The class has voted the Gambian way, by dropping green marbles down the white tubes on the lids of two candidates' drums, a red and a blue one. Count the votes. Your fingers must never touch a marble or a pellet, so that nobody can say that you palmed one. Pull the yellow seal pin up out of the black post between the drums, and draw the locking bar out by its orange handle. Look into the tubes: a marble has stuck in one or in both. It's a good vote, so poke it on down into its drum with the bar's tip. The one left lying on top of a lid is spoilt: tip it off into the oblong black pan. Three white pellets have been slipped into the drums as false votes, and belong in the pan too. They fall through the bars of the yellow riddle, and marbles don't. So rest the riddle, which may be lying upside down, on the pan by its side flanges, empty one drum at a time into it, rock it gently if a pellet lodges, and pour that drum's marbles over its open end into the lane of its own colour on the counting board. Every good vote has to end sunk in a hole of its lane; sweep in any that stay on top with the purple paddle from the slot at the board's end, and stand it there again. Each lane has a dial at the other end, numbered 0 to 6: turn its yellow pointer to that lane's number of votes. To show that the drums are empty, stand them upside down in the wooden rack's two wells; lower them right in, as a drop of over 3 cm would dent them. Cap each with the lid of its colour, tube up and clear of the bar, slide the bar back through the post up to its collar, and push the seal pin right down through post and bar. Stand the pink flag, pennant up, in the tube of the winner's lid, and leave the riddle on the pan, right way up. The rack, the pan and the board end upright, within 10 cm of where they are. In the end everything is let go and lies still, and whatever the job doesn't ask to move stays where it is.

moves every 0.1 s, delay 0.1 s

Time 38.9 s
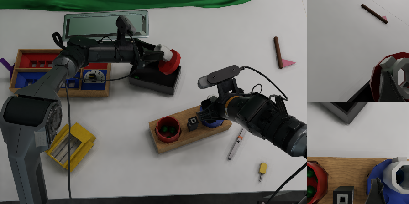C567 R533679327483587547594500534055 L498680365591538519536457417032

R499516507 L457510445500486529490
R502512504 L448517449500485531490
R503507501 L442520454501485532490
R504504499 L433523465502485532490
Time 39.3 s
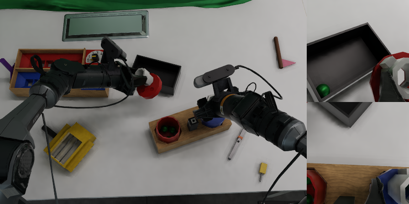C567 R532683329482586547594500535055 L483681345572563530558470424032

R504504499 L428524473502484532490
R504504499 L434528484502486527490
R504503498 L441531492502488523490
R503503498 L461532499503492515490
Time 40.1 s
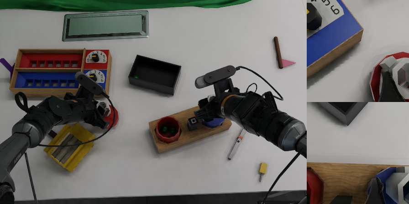C567 R533684329483587547594500534055 L456698331534586539578497438032

L497507505
L497504505
L497504505
L497504504
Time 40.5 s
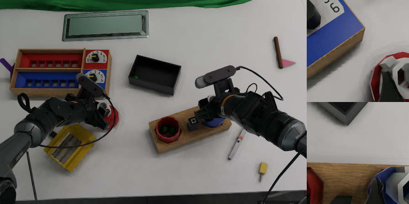C567 R533684329483587547594500534055 L456700332534585539578498437032

L496504504
L497503503
L499502502
hold
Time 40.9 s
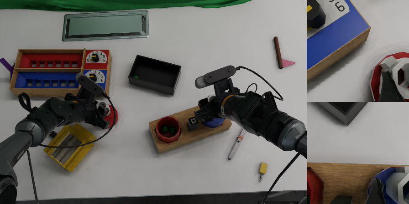C567 R533684329483587547594500534055 L455700333532586540579499438032

hold
hold
hold
R500500500500500500463 L500500500500500500540
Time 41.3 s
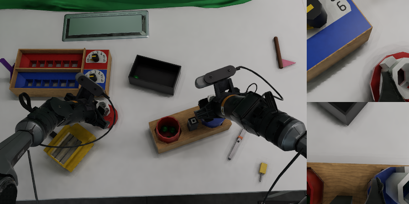C567 R533684329483587547594500534055 L455701333532586540579500438032

R500500500501500500463 L500500500500500500540
R500500500500500500478 L500500500500500500539
R499500500500500501487 L500500500500500500519
R499500500500499500487 L497493497500500500506
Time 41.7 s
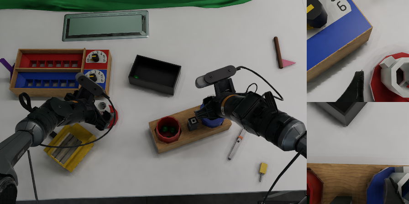C567 R533684329483587547594500534032 L455701333532586541579500438079

R499500499500500500487 L494485493
R499491499 L482478481496500505500
R500483499 L471474469491499509500
R500476509500499500490 L458480456483498517500
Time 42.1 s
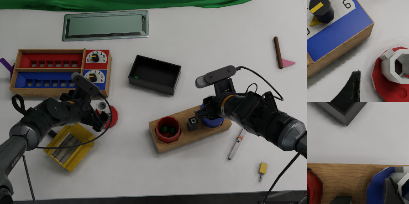C567 R533684329484587546594500534032 L452696330529587540579501439082

R498470520 L449486448477497523500
R501469545501497501490 L450495445476496525500
R503474564500496500490 L453501445476496525500
R505506561500495500490 L468508462484497518500
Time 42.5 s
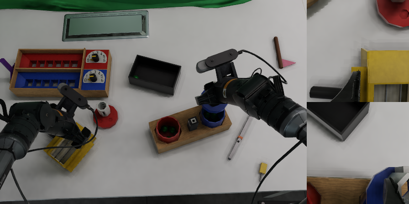C567 R533675339483587547594499535032 L438693313508598516580504440082

R505535550500495500490 L482515475490498512500
R503550534500496500490 L492512487496499506500
R501550526 L497507493498500503500
R499543515 L499502498
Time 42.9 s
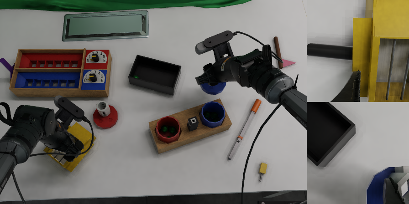C567 R535687354482588544592499539032 L432696305495600505581507441082

R499537510
R498527506
R499519505
R499509504
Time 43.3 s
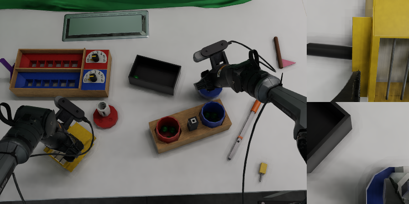C567 R535700356481588544592499540032 L432697305495600505581507441082

R499503503
R499499502
R499499502
R499499502
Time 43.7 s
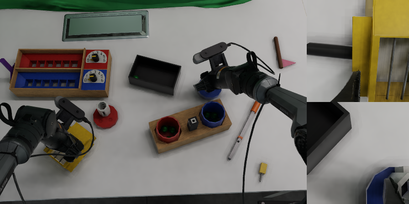C567 R535701356481587545592500540032 L432697305495600505580507441082

R499499502
R499499502
R499499502
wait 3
L500508500
L500516500
L500520501
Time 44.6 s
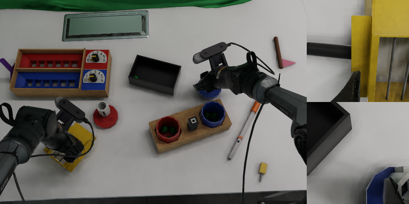C567 R535701357481587545592500540032 L432698304495600504580507441082

L500520502
L501512503
L501505503
L501500503
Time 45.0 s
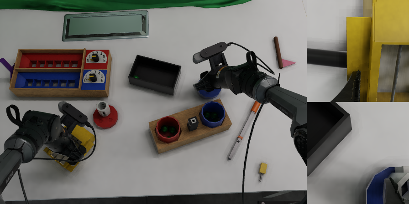C567 R535701357480587545592500540032 L432704304494600504580507441082

L500500502
hold
hold
hold
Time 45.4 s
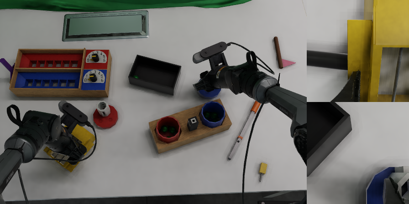C567 R535701357480587545592500540032 L432704304495600504580507441082

hold
hold
R500500500500500500524 L500500500500500500470
R500500500500500500524 L500500500500500500470
R500500500500500500516 L500500500500500500484
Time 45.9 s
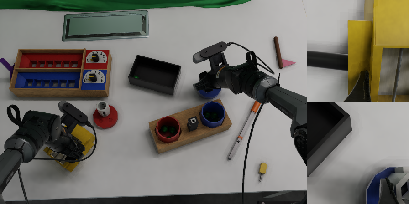C567 R535701357480587545592500540046 L432704305495600505580507441066

L500500500500500500488
R502492495 L500489500500500500488
R504484490 L500479500500500500488
R503473484505492496500 L507464503508507500490
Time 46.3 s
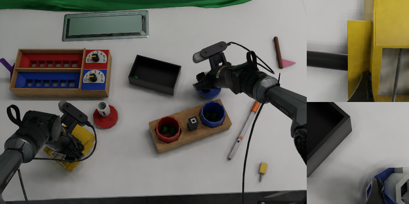C567 R535700357480587546592500540055 L432703304494600504580507441065

R502468479511484491500 L514452505515513499490
R499472479516476487500 L523457506524521499490
R495477483521471484500 L528466507529525499490
R491478486524469483500 L533475508532527497490
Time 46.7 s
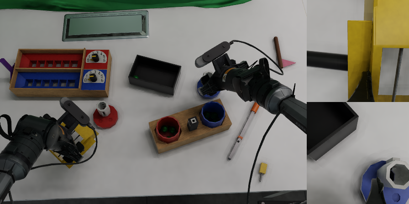C567 R535690353478582553584487553055 L437691305496598522570518431065

R490478487525468484500 L536478510533527495490
R489477487525468484500 L540476512534527492490
R489477487525468484500 L543473512534527490490
R489476486526469484500 L549470512533528488490
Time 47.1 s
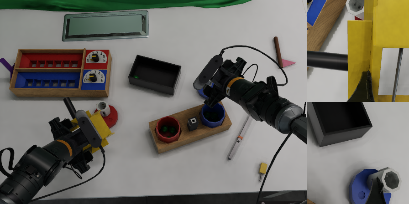C567 R533682349470569566557458570055 L448686307511584553547542423065

R488476486526469484500 L554467512532529487490
R488476485527469485500 L561462511531530485490
R488476484527470485500 L566459511530531484490
R488475483527470485500 L571457510528533482490
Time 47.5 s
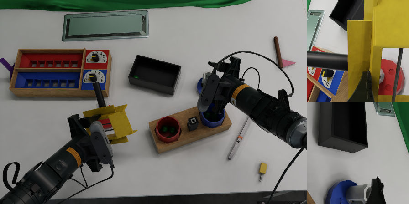C567 R529674346456554572523429567055 L464678312540560569529563428065

R488475483528471485500 L575457509524534480490
R488475483528471485500 L573458506519534478490
R488476482528471485500 L568457506516533477490
R489477481528472485500 L552460506512525480490
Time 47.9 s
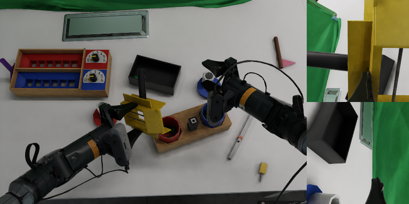C567 R525664342440538570492410543055 L487669315573535559515576436065

R488478480528472485500 L538466504508519484490
R488477480528472485500 L520476503505511489490
R488476481528472485500 L509483503503505493490
R488474482528472485500 L503487503502501495490
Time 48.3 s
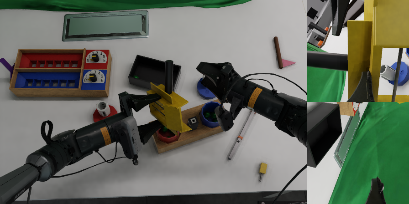C567 R522657337424528559469405506055 L499663316587520544512579439065

R489474482529472485500 L502488504502500496490
R489477482528471486500 L502488504502500496490
R489480483527471486500 L501488504502500496490
R486485486525472486500 L501490503501499497490
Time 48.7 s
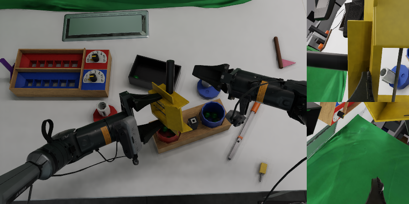C567 R518647331412523541461416462055 L500662316588518543513579440065

R484488488523474486500 L500493503
R481496493517481490500 L500496502
R478502497511487493500 L500497501
R483505498504493496500
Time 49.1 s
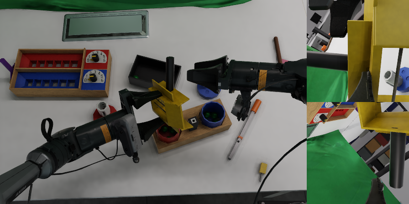C567 R513642328406526524465435433055 L500660317588517544515579440065

R491505500501497498500
R497505501
R499505502
R499504502
